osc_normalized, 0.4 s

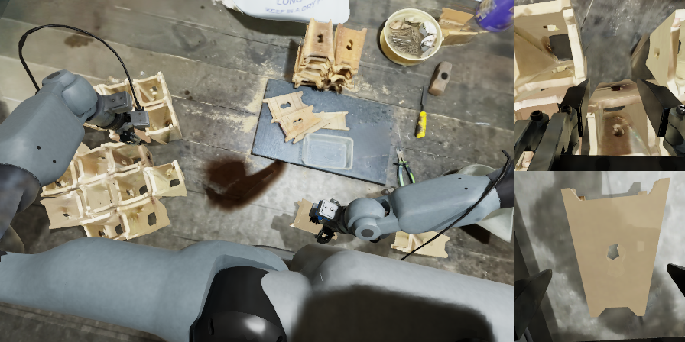R 163 -3 120, -2 11 -99, 98 -17 -4, 101. L 297 614 231, 7 -15 -99, -92 -40 0, 43. Camera 86 226 1069, 21 2 -98, 21 -98 3

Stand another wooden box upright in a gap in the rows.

[0.007, 0.018, 0.001, -0.031, 0.011, 0.007, -1.00, 0.000, 0.000, 0.000, 0.000, 0.000, 0.000, 0.13]
